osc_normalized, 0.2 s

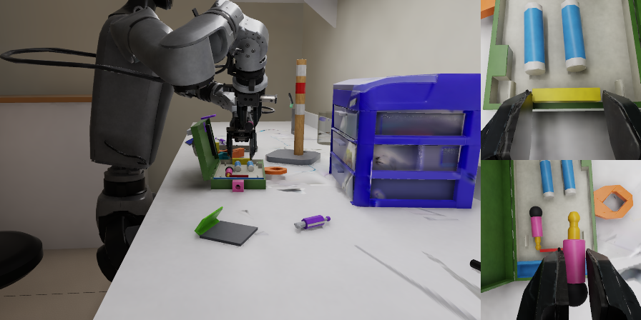R 205 -97 131, 9 55 -83, 97 -24 -5, 13. L 212 69 32, -12 -71 -69, -98 17 0, 44. Camera 85 -795 208, 14 97 -21, 99 -14 0

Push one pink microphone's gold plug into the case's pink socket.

[0.010, -0.198, 0.129, 0.032, 0.019, -0.055, 1.00, 0.000, 0.000, 0.000, 0.000, 0.000, 0.000, 1.00]
